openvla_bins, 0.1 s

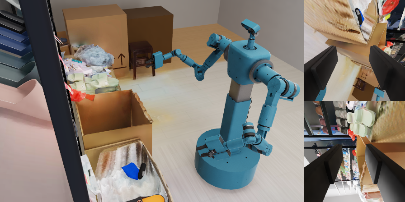R -42 -325 2367, -82 39 -41, 7 79 61, 32. L 283 296 1549, -77 31 56, -54 -79 -30, 45. Base. Camera 1992, 0 -83 -56

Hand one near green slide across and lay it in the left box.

128 128 128 128 128 128 114 128 128 128 128 128 128 154 131 128 128
